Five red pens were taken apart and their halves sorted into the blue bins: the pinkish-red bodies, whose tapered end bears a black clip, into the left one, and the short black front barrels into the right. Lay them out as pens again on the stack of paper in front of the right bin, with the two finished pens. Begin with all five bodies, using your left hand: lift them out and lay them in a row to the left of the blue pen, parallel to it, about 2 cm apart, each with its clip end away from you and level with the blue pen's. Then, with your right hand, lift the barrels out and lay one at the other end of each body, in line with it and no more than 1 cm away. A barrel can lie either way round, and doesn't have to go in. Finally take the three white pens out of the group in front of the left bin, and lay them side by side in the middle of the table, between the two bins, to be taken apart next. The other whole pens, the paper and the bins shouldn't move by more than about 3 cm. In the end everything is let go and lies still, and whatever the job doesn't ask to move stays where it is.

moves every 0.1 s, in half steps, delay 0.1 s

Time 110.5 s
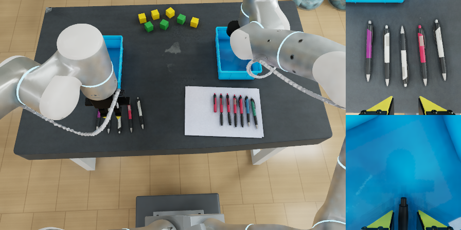C568 R578742420500600500542500591015e601615314 L452712332501600500600499504023e379594248

R503502499500500500490
R503500499500500500491
R503502497500500500491
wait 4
R500496500
R500490500
R500472500500502500491
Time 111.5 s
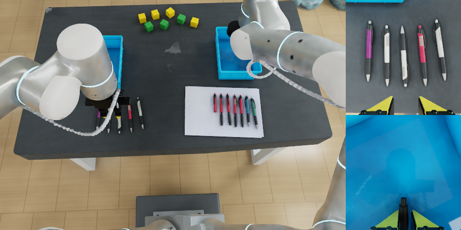C568 R578742420500600500542500591009e601613313 L452712332501600500600499504023e379594248

R497456501501504498491
R487426494504512500491
R481406485506518501491
R469406457507522499491
R461418436508526497491
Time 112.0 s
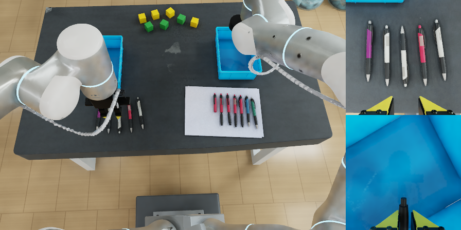C568 R577730416501600501552499585009e600607307 L452712332501600500600499504023e379594248

R449444404507532494491
R443460389507538494491
R440480376508540493491
R440492374506542492491
R443506373504542491491
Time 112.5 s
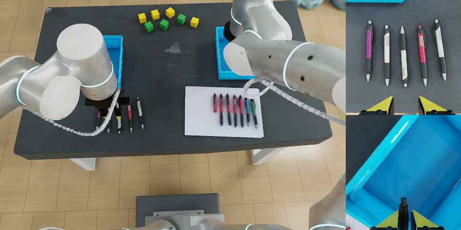C568 R565720393507600506580491559009e593591290 L452712332501600500600499504023e379594248

R443510378505542489491
R443516378503542488491
R441518379503540488491
R440522381503538488491
R441524379501534487491
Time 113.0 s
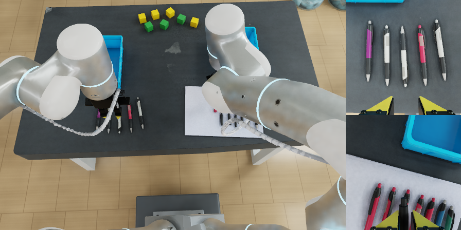C568 R552724363516599504597483519009e576585273 L452712332501600500600499504023e379594248

R450538396500526489491e445502456
R460550414501520492491e451510473
R483558446500512496491
R499558473497506497491
R505544494
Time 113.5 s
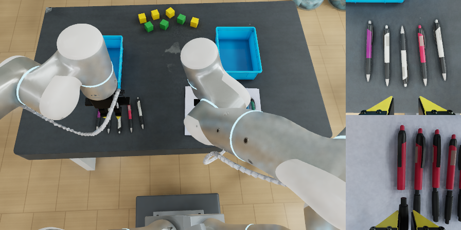C568 R544734344523597500597477498009e563586265 L452712332501600500600499504023e379594248

R506534501
R501520503
R500512500
R497506501
R496502500
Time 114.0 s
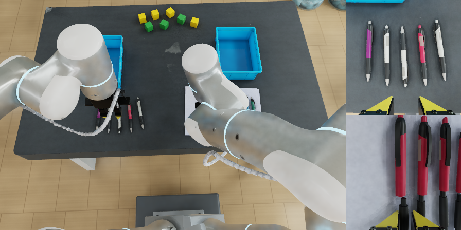C568 R546741343524597499597476496009e560588269 L452712332501600500600499504023e379594248

R496500500
R496500500
R496500500
R496500500
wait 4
R500500500500500500514
R500500500500500500505
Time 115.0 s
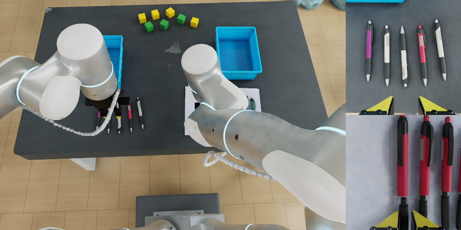C568 R545741343524597499597476497010e560589269 L452712332501600500600499504023e379594248

hold
hold
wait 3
R500496500
R499494502
R496484500
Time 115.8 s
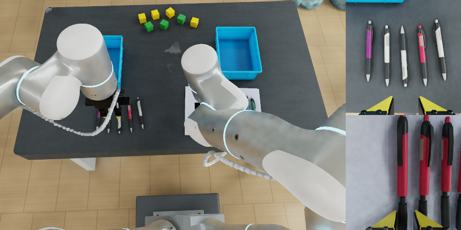C568 R545741343524597499597476497014e561588268 L452712332501600500600499504023e379594248

R493476501
R497454503502498505500 L511506505500498500500
R504436502503498508500 L521512512500496500500
R538412498503496519500 L547528523499490502500
R569400494500492529500 L568538535497484501500
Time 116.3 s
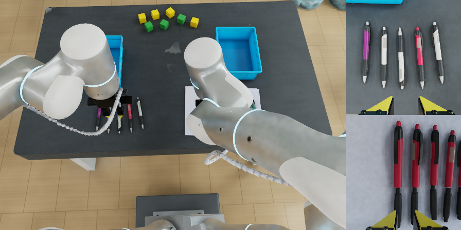C568 R546731343520598500598480499014e568584264 L454713334501600501600499508023e381594252

R584404489499496530531 L580548536497486501500
R582416489498498528531 L579550538497486501500
R557442491499500517518 L558540526497492501500
R536462494500502511500 L540528518
R517482497 L518514508
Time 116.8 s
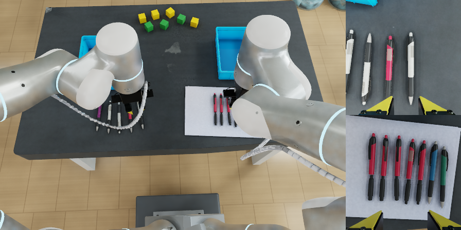C568 R561713342501600500600499505044e599575254 L470722342501600500598499520023e392595269

R505492498 L507506503
hold
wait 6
L499510508
L497522516
L494554524
